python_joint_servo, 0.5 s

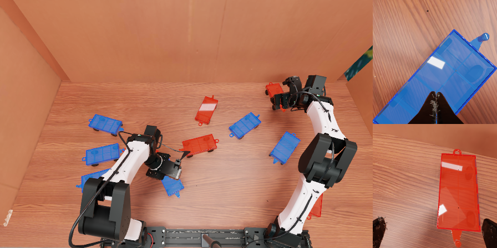R joints -17 131 111 -32 -20 -25, 578 -375 124, 65 16 -74, 25 -97 1, 97. L joints -9 93 56 -60 24 103, 227 146 77, -17 -38 -91, -94 35 3, 0. Camera 17 54 890, 48 2 -88, 1 -100 -2
right.servo_j([-0.296, 2.287, 1.943, -0.560, -0.353, -0.443])
right.gripper.move(0.097)
left.servo_j([-0.154, 1.619, 0.975, -1.056, 0.411, 1.804])
left.gripper.move(0.000)

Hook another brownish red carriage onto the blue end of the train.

right.servo_j([-0.344, 2.458, 2.167, -0.607, -0.394, -0.467])
right.gripper.move(0.098)
left.servo_j([-0.149, 1.609, 0.971, -1.060, 0.434, 1.821])
